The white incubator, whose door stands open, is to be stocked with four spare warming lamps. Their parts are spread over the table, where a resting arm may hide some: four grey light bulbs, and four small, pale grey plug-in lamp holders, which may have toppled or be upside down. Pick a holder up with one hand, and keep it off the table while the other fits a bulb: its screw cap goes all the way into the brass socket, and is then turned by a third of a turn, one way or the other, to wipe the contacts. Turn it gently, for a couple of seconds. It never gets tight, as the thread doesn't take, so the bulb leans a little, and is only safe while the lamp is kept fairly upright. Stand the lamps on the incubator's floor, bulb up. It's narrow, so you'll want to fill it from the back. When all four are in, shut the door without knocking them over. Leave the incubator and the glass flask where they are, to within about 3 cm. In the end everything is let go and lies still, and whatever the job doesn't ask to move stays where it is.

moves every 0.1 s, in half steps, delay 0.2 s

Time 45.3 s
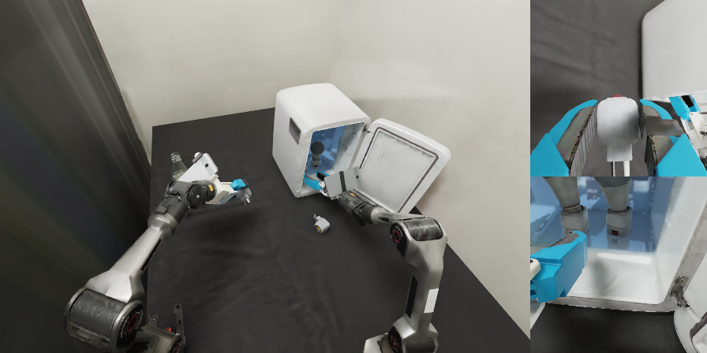C547 R555699435462529588592501539052 L485663390530565570567434533036

R486464394535474453500 L528470516485476467490
R454452423552464432500 L501472502497490488490
R436446443564460420500 L497466499503496493490
R431450459568460411500 L498462501506496494490
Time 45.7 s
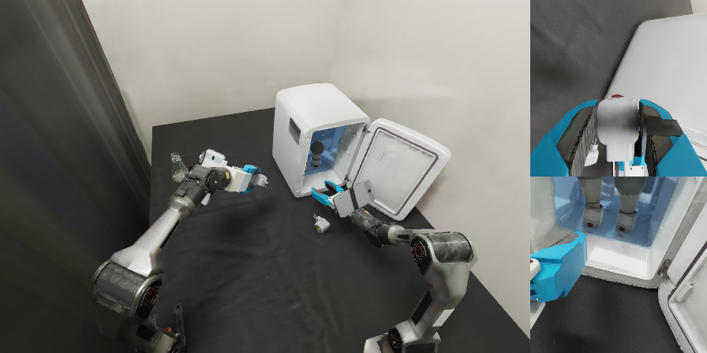C547 R559694418460525588589486544052 L495661397532566568536426556036

R435458469570464407500 L497462502506496494490
R442468474571468404500 L497462502506496494490
R446472476573470403500 L496466500506498494490
R448476475574472405507 L497472499
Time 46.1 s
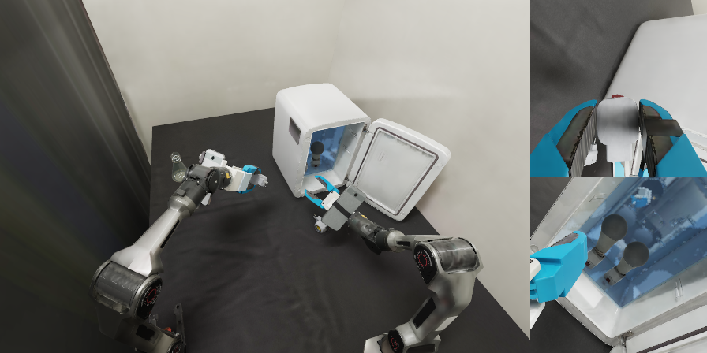C547 R549682412449512585554427543052 L495660398532567568535426557036

R448474475575474404507 L497482499
R448474475578476404500 L500492500
R446474476581476405500
R446470476582476407500
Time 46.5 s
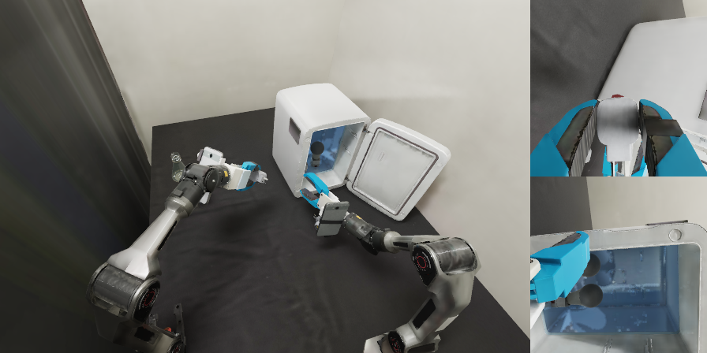C547 R541677409440507580502401510059 L495657398532564569534424555036

R443470476583478409500
R441472472587478411500
R440472470589478412500
R439470469590480413500
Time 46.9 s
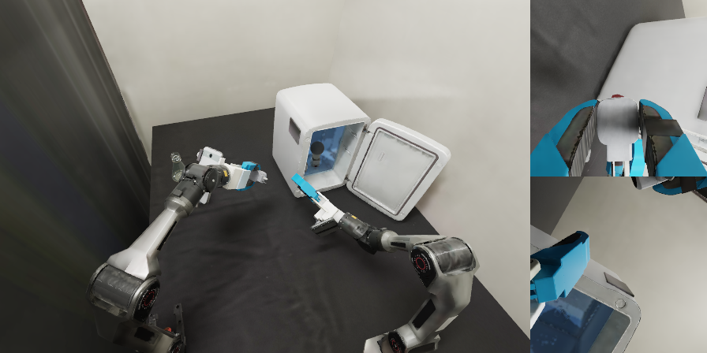C547 R532671406433505574455418465059 L495657398532564569533424555036

R437474465591480415500
R436474464593482419500
R435472462594482420500
R434468460597482424500
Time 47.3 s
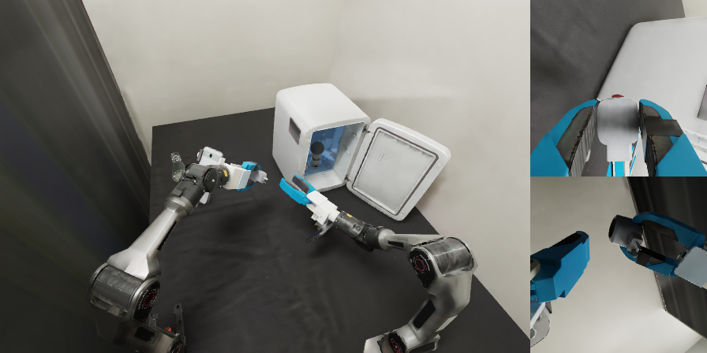C547 R523665401426502567435473429059 L495656398532564569533424555036

R435466457600482426500
R438472458600486429500
R440476459599488432500
R460488472566492454500
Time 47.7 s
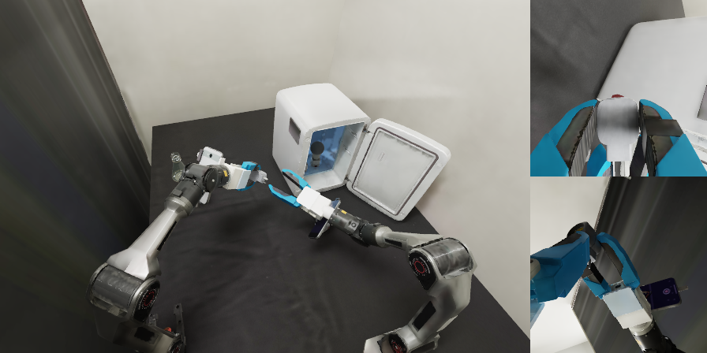C547 R512658394419499559446540426059 L495656398532564569533424555036

R481502488534496475500
R495514499508498490500
R499516503
R499516503
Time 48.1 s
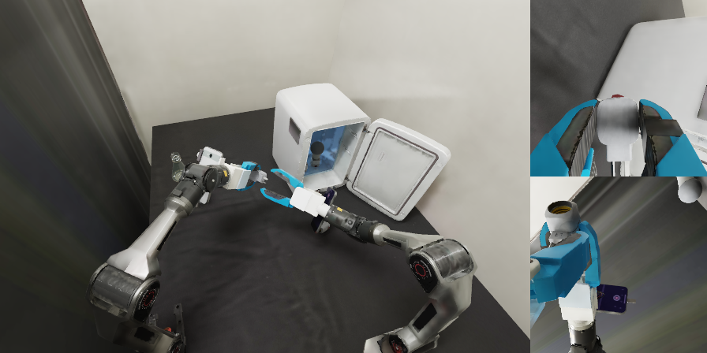C547 R505654389416497554463575445059 L495656398532564569533424555036

R500516504
R503514505
R503514505
R503512505
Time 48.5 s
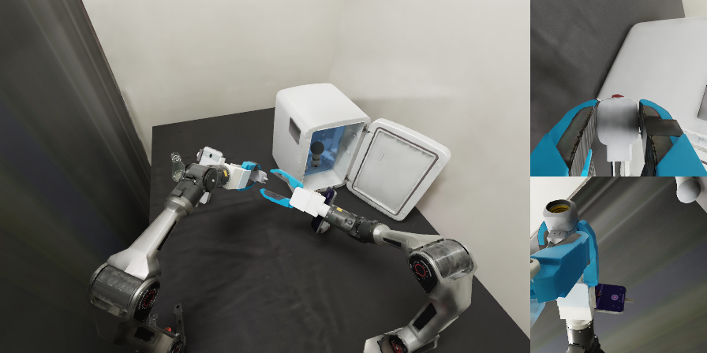C547 R505654389415498553464575445059 L495656398532564569533424555036

R503510505
R502506503
R501504502
hold
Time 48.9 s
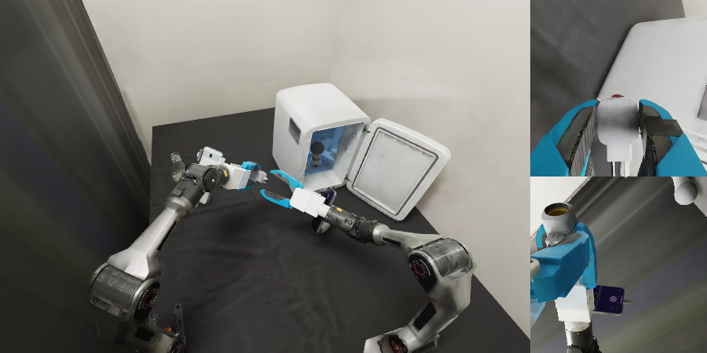C547 R505655389415499553464575445059 L495656398532564569533424555036

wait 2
R493512527499500498500
R488524554500500496500
R474524558
R465518547
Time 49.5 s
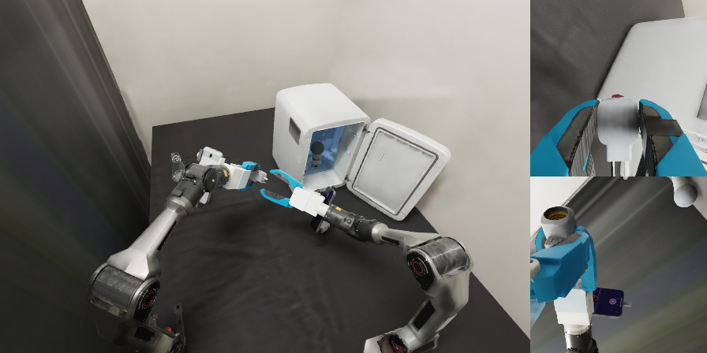C547 R505656392415499553465576445059 L495656398532564569533424555036

R458508532
R454498525
R470492513
R488490503
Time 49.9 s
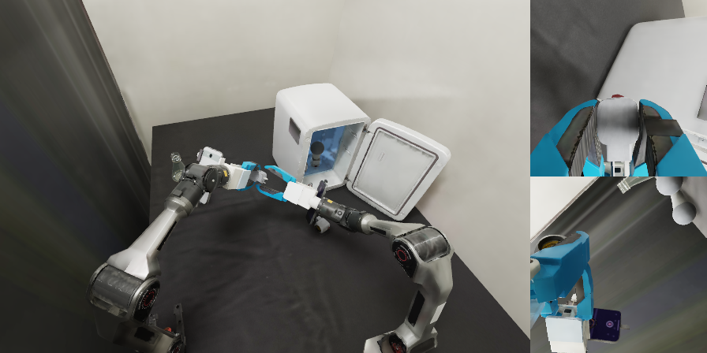C547 R500660400416502554467577445059 L495656398532564569533424555036

R496492498498500504460
R498492497498500504460
R498492497498500504460
R498492497498500504466
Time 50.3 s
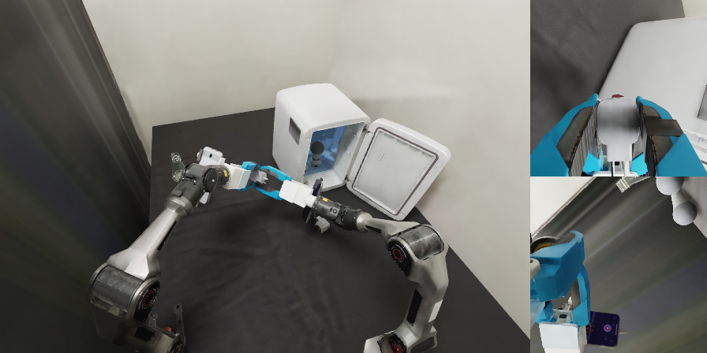C547 R498660401415502553467577445039 L495657398532564569533424555036

R498492497498500504466
R498494497498500504466
R498494497 L500498500500500500522
R499494498 L500498500500500500522
R502494499 L500498500500500500518
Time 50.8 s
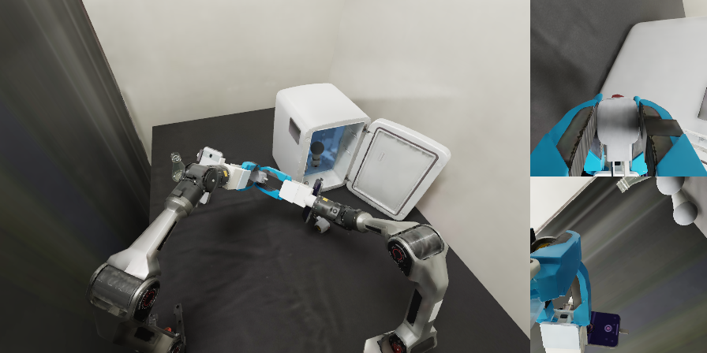C547 R498660401415502553467577445035 L495657398532564569533424555037

R501496497
R498496497
R498496497
R498494497
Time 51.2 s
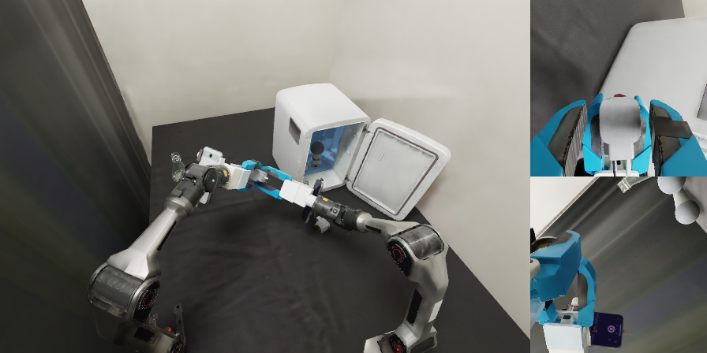C547 R498660402416501554466576444035 L495656398532564569533424555057

R499494498 L484480473499500503500
R499496498 L465458446
R497518507467520503490 L425488456509504523500
R494542517432542508490 L394534482519508544500
R507544519408554522490 L377584504523514561500
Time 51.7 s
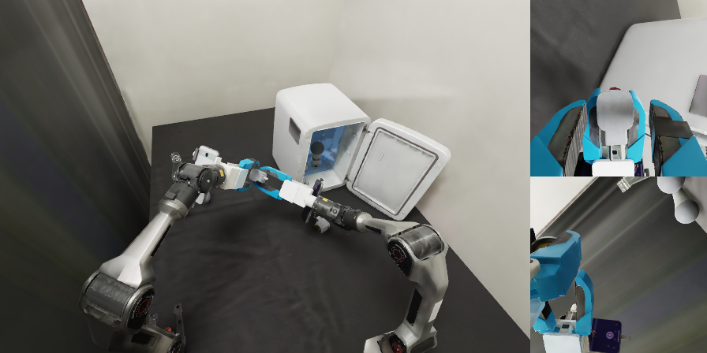C547 R498660402416502555465575444035 L492651394532563571534422553057

R527538519401556533490 L370602517527518568500
R546538507400554543490 L371600519529520571500
R556542499399554546490 L374592515531522575500
R557542489402552551490 L378592510532524577500
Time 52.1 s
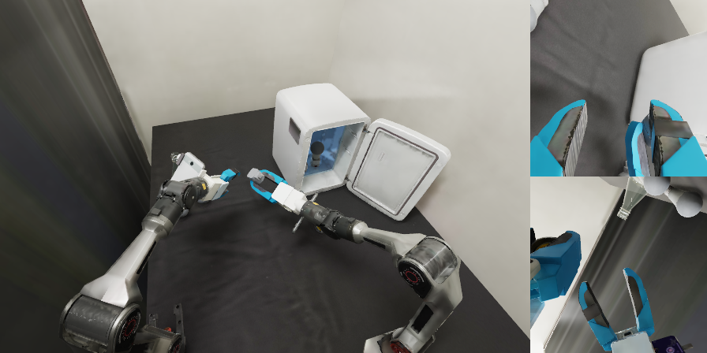C547 R498666403432524570441538429035 L473662393519561577559430541057

R559544481405552555490 L380592506530526578500
R554552473405552555490 L382600501528526579529
R549558466405550555490 L386604496528526579529
R545566459406550554490 L390606491527522572515
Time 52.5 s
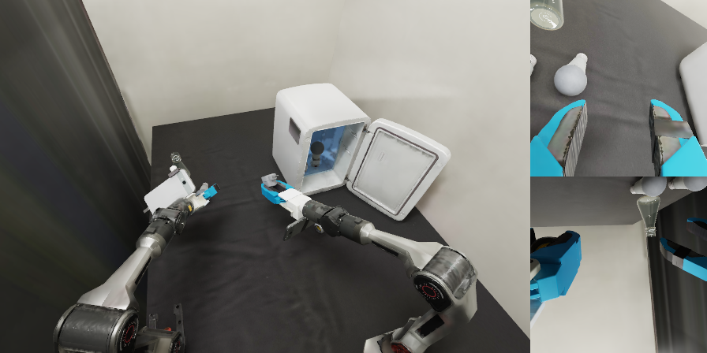C547 R508675400445547569417480448035 L452678394506553585586454523064

R541572455405550552490 L394606486523516566500
R532572448405550552490 L399606486517508548500
R527570444404548550490 L406606486514504536500
R522570440401548550490 L445566493511504522500
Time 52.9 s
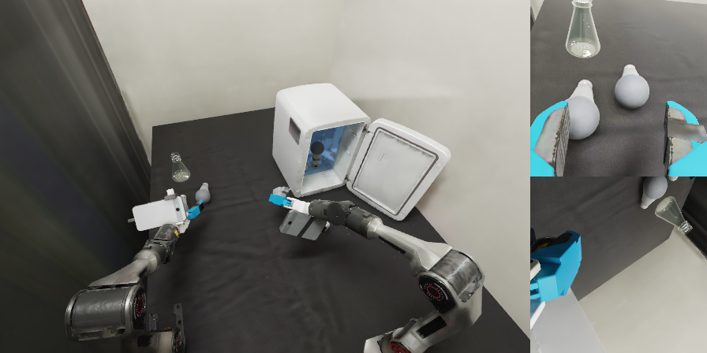C547 R516687392447565554421438497035 L432695392496541591599487510085

R519572435401546550490 L484524500507506512500
R514562433400546551490 L507502503503506505500
R512554435399546553490 L512506500499506503500
R509532445404544557490 L511510498498506504500
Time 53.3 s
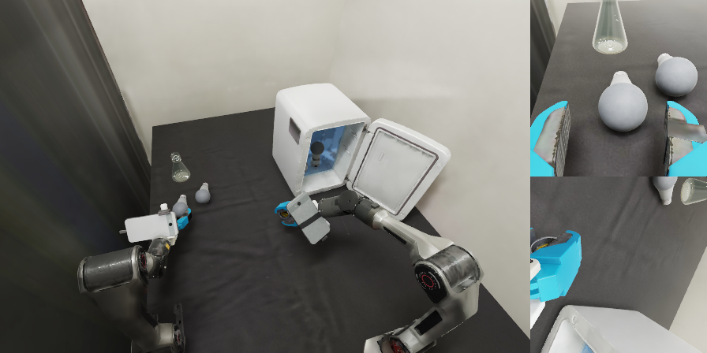C547 R520697383439572533449433554035 L421704392491534593599498510085

R506510459408542560490 L512510497498506504500
R500500472439526541490 L512510497
R497500479467510522490 L511510498
R496504481486500508490 L508510498
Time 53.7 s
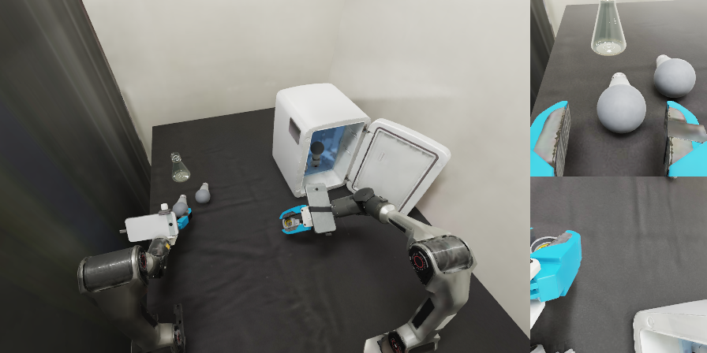C547 R522701377425564518488459591035 L421704392492534594600498510085

R497508479491496505490 L505510497
R499510482492496502490 L503506498
R500508484492494502490 L502504496
R500508488495496503490 L501504497
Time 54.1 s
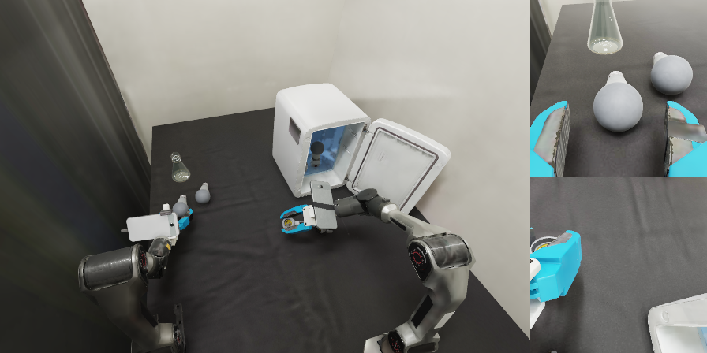C547 R522700376422560517494466594035 L422705392493534594600499508085

R500504496 L501504497
R500502500
hold
hold
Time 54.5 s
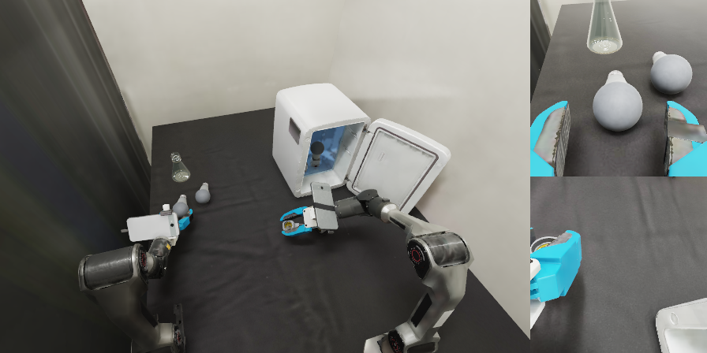C547 R522701375421560514493469595035 L422705392493534594600500507085

hold
hold
R485500498504506502490 L498518532
R471498494508514505490 L497538565503500501500
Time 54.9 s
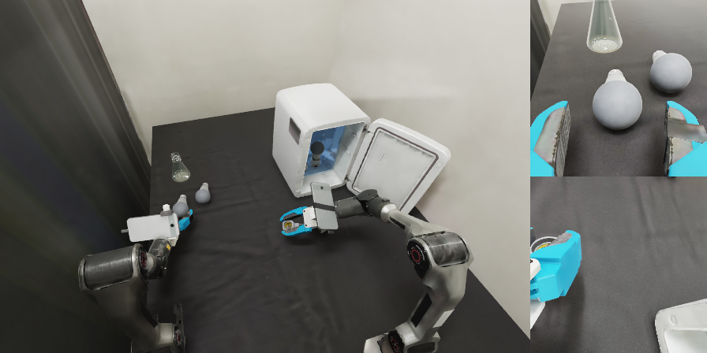C547 R522701375421560514493469595035 L422705392493535594600500507085

R478496502509512504490 L496536575
R485488509508508502490 L493522570504496500500
R496486512507504500490 L491504540
R500488512506504499490 L491496517
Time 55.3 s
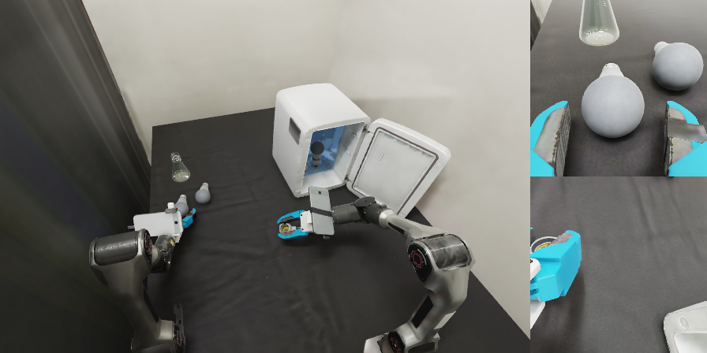C547 R519702373420558518498468595035 L423713399494536593600500506085

R501490509506502499490 L492494507502498499464
R500490507 L494494506502498499464
R499490505 L494494506502498499479
R500492504 L497494507502498499493
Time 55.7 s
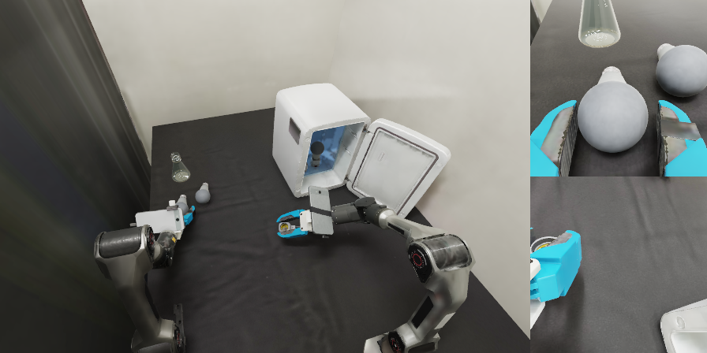C547 R519702374420557519499467594035 L422713402494535593600500507064

R499496503 L496494505502498499493
L496494505502498499493
L496452493500498496490
L498410480499496494490
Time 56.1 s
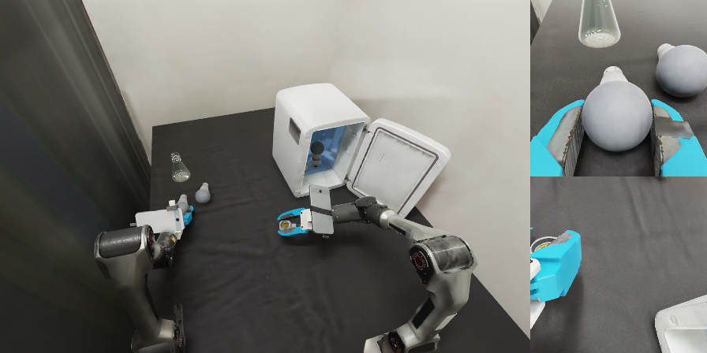C547 R519701375421557521500465594035 L422713402494535593600500507057

L510402473489484467490
L521422469482474443490
L536456460473460416490
L550478451469450405490
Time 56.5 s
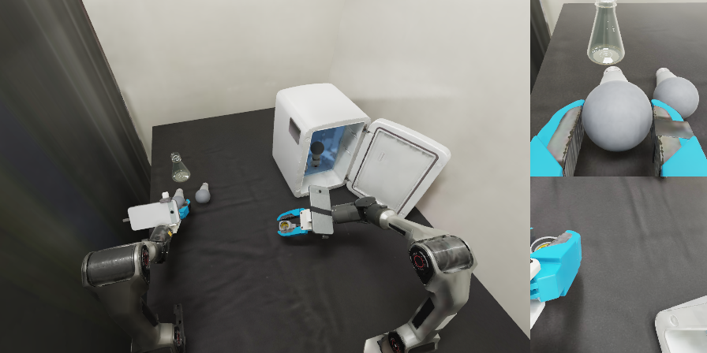C547 R519701375421557521500465594035 L422700400491537592599490513057

L568482446469444397490
L580476443471440396490
L590466448476440400490
L570472461483454429490
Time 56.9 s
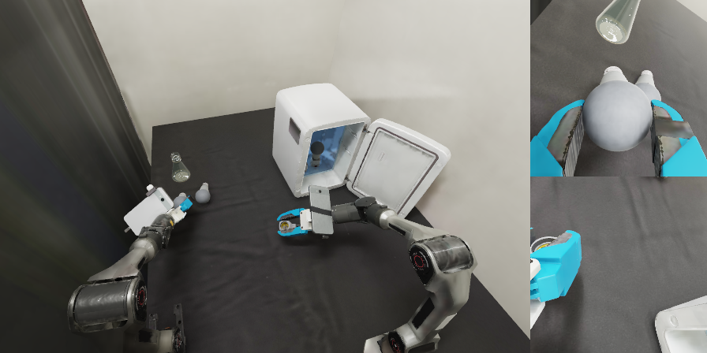C547 R519701375421557521500465594035 L430694394491555583574449543057

L575466462484450430490
L590456460483442424490
L613442458482432408490
L623440459481424402490
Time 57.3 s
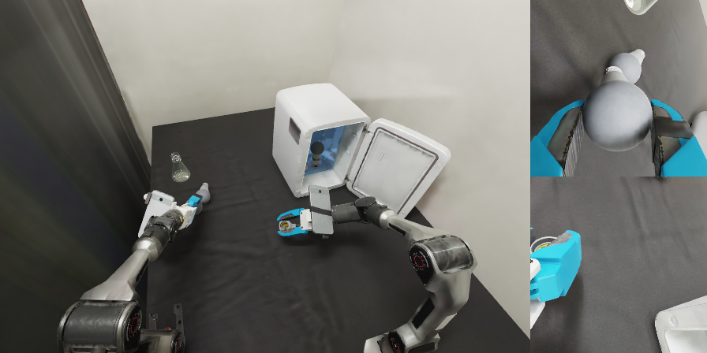C547 R519701375421557521500465594035 L444689388496567574530430565057

L627446459479424403490
L631452462476422405490
L631458462472420407490
L629464463469418409490
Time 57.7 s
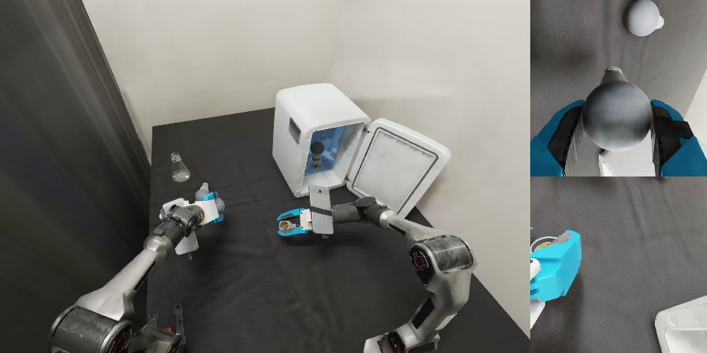C547 R519701375421557521500465594035 L463681383504574567473436572057

L626474462466418411490
L622486458463414415490
L619492454461414419490
L615504450457410423490
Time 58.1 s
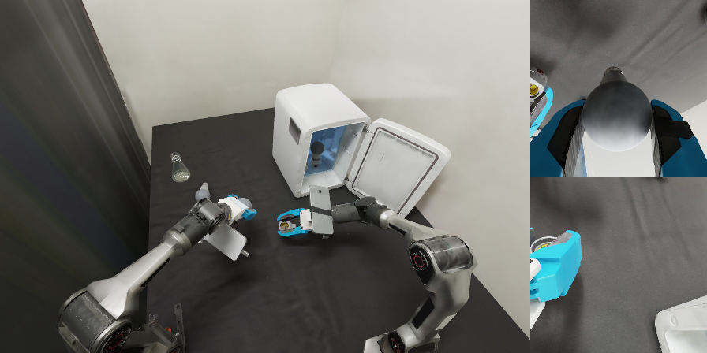C547 R519701375421557521500465594035 L489673377517579559415482549057

L606510451452410428490
L581526463460422445490
L560540476468438458490
L530534484480462479490
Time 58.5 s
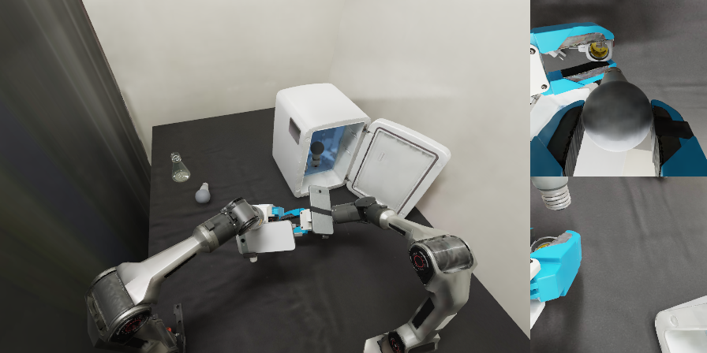C547 R519701375421557521500465594035 L508673371525582552403524508057

L511518491489482490490
L503500498498494497490
L502496499
L500496500
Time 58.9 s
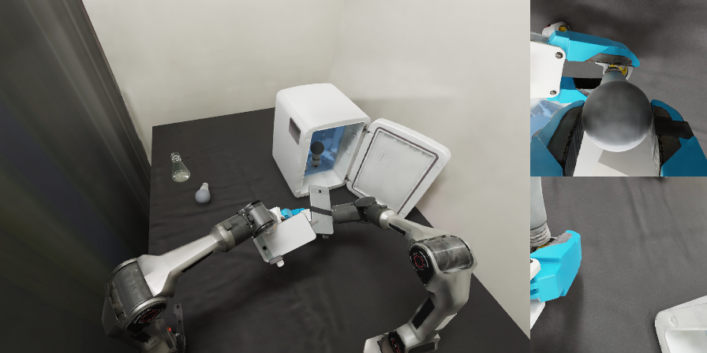C547 R519701375421557521500465594035 L515679368525585547411539477057

L501496497
L500496500
hold
hold
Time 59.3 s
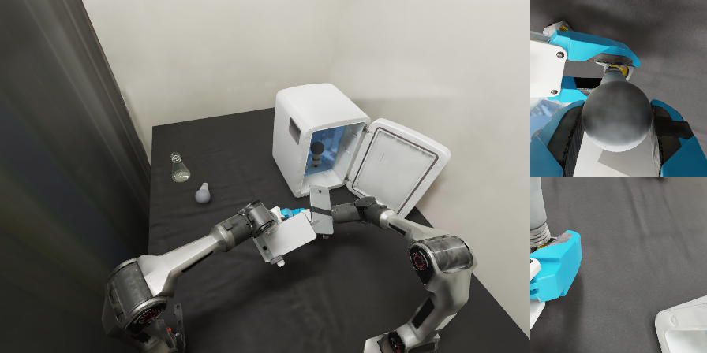C547 R519701375421557521500465594035 L516679367525584547411540477057

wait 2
L495502503496500505490
L491506508493498509490
L489512509492500510490
L490520506490500511490
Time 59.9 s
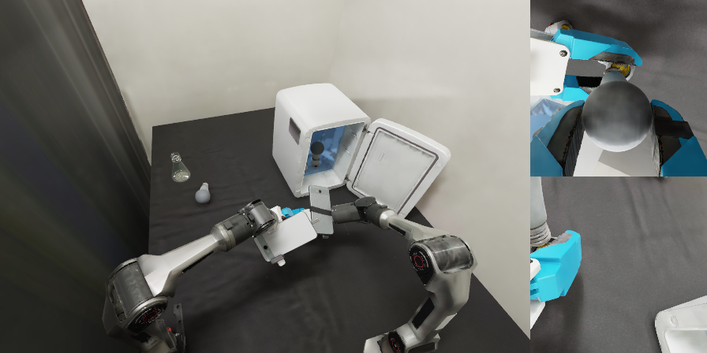C547 R519701375421557521500465594035 L516678368525585547411539477057

L493532504491500508490
L499540503494500506490
L502540503
L504538507
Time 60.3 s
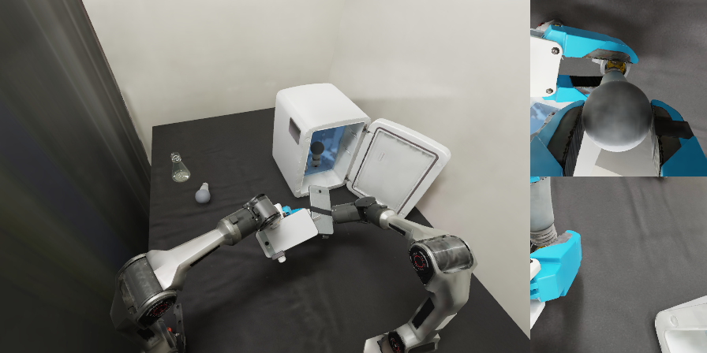C547 R519701375421557521500465594035 L515680369521587545409534476057

L507536508
L506534510
L505534509
L503534510
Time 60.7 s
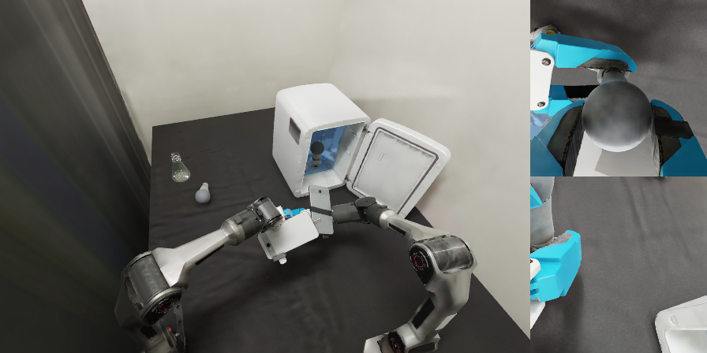C547 R519701375421557521500465594035 L517684370521588544409534476057

L504530511
L506524510499500498490
L504520507
R498496497 L502518503
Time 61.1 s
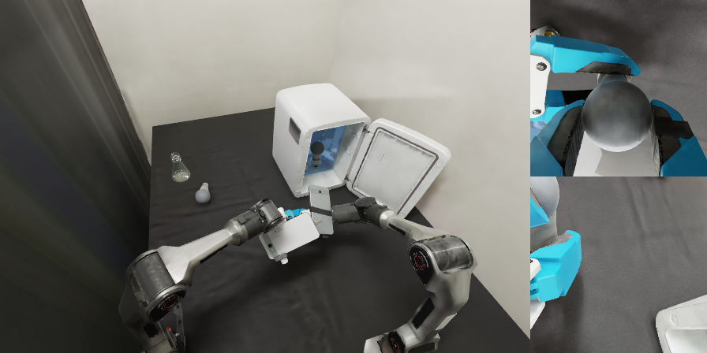C547 R519701375421558521500465594035 L518687371521587544409534476057

R497494495 L499518503
R497496495 L501518502
R497496495 L501518502
R496496493 L499518503
R496496493 L498518501
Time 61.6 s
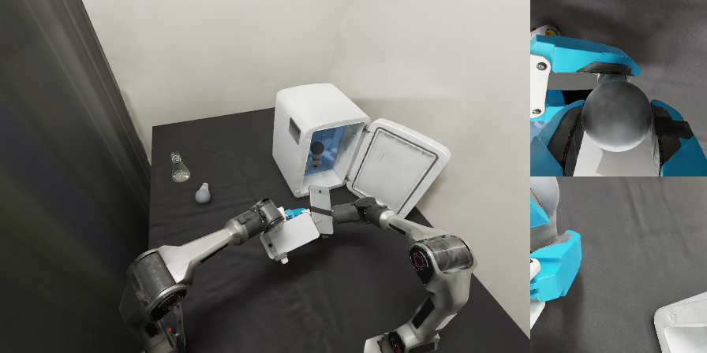C547 R519702376421558522500465594035 L518687372521587544409535476057

R493496492 L497516499
R492494491 L497514499
R492494491 L495512499
R492494491 L495512499
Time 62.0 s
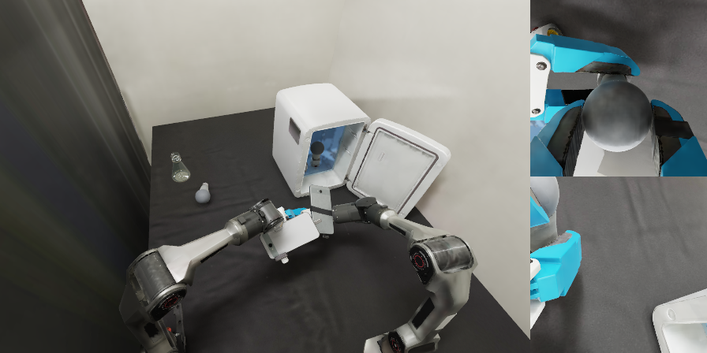C547 R520702376422558523501464593035 L519687372522587545410536476057

R492494491 L493510500506516510490
R493494492 L491508501513534518490
R491494493 L493508500516548523490
R491490493 L494504501518554526490
R492492495 L494504501520554525490
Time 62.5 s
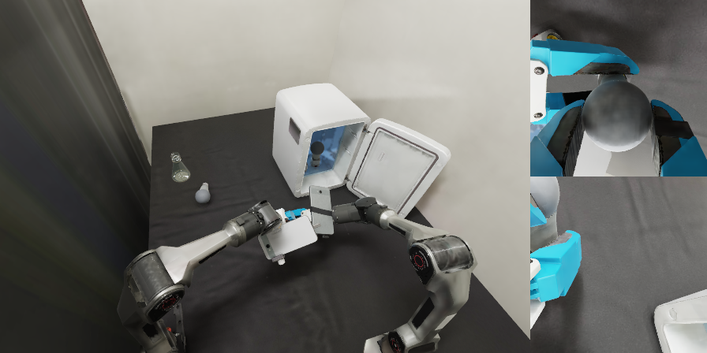C547 R520702376422559522500465594035 L519688372524586545407533487057

R492492495 L495504499520554525490
R492492495 L495502499520552525490
R493492497 L496502498519554524490
R493494497 L497500499519554524490
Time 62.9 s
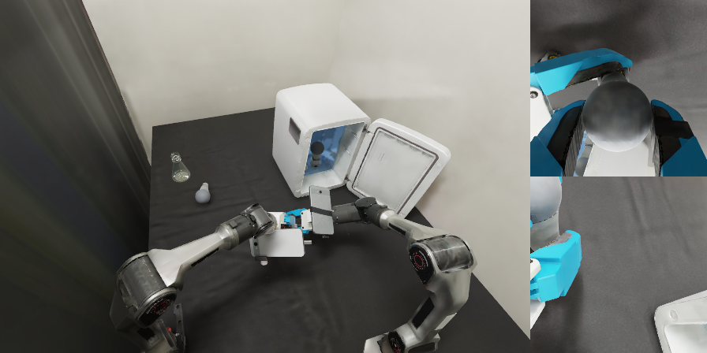C547 R520702376422559522500465594035 L519687373528584547404521519057

R496494498 L497500499519554524490
R496494498 L496500498520552525490
R496496498 L496500498522552524490
R497496499 L499500498522554524490
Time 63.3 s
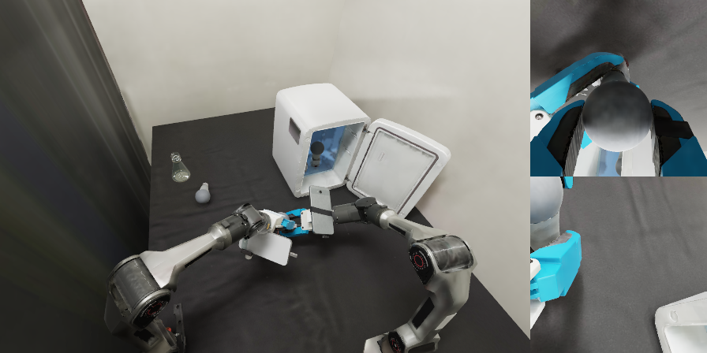C547 R520702376422558522500465594035 L519687373532582547413506549057

L499500498521554523490
L500498500521554523490
L501496502521554523490
L500498500520554525490
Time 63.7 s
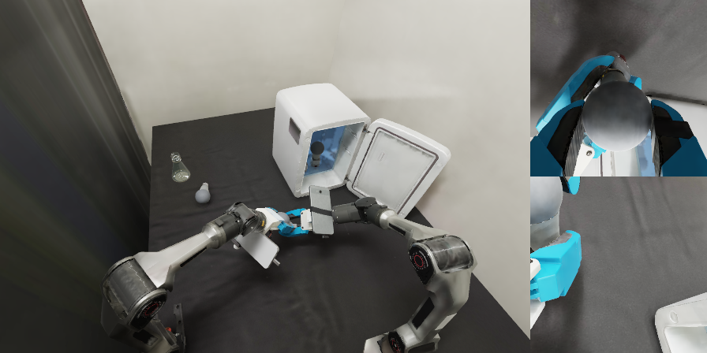C547 R520702375421558522500465594035 L520686372536581546432489573057

L503498501520554525490
L503500501519554524490
L503502501519554524490
L502502499521554523490
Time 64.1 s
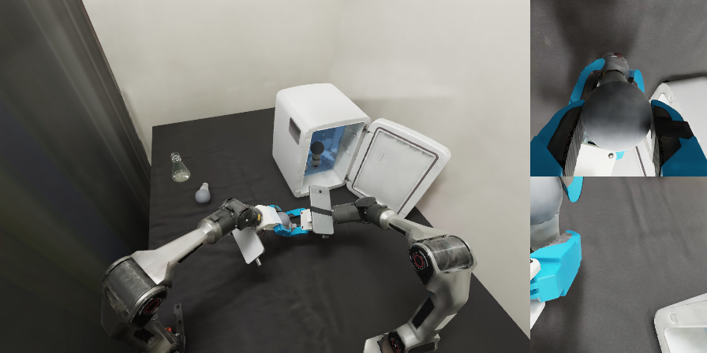C547 R519701375421558521500465594035 L520686372540581543460473588057

L502502499521554523490
L502504499519554524490
L502504499519554524490
L502504496519554524490
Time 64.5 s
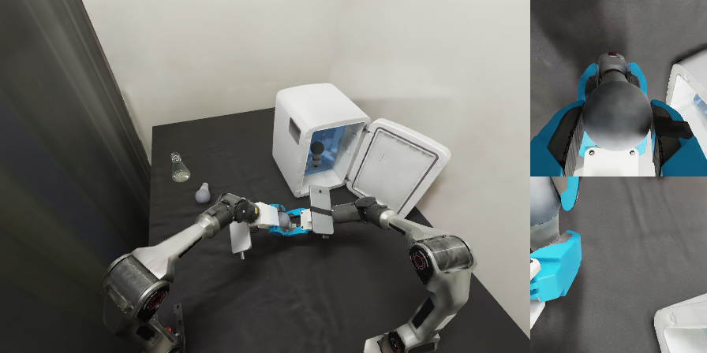C547 R519701375421558521500465594035 L520686371543581539491460591057

L501506495521554523490
L502504496514538515490
L501504497507520508490
L502504499499506503490
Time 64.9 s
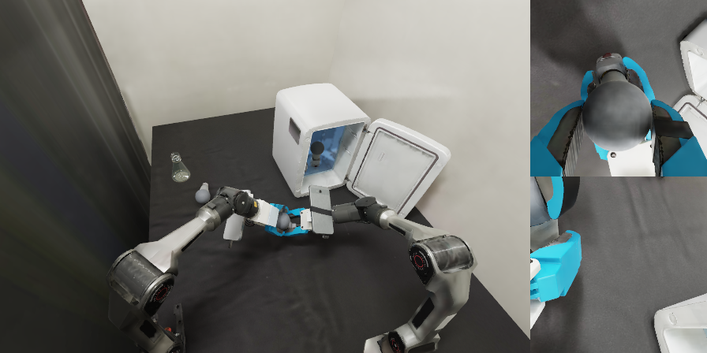C547 R519701375421557521500465594035 L521686371544582535523451584057

L502504499
hold
hold
hold
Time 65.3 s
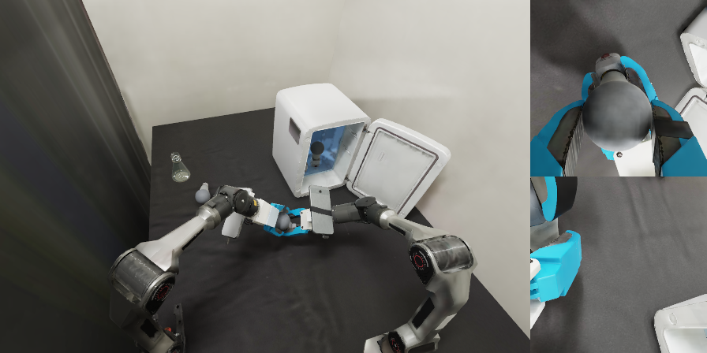C547 R519701375421557521500465594035 L521686371544583535529450582057

hold
L500500500
L499496498
L498494497500500500529
L498492497500500500529
R508506509 L498488497500500500518
R524522532502510492490 L500480496
